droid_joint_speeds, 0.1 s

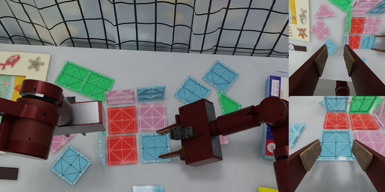R joints 150 -88 -101 -49 59 91 -90, 421 -68 26, -10 76 -64, 99 13 0, 55. L joints -60 101 -152 106 58 53 -104, 398 128 166, 14 2 -99, 15 -99 0, 27. Camera 149 -34 917, 41 2 -91, 6 -100 0

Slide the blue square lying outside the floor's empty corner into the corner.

[-0.06, -0.07, 0.18, -0.09, -0.16, 0.06, -0.05, 0.25, 0.00, 0.00, 0.00, 0.00, 0.00, 0.00, 0.00, 0.64]
